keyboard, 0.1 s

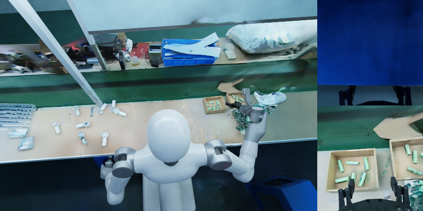R 541 1040 557, -15 69 70, 99 10 11, 70. L -492 1492 194, -28 90 34, 96 29 2, 70. Camera 1897, -2 89 46, 100 2 0

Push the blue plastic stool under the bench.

L> d1 r1 s5 i1
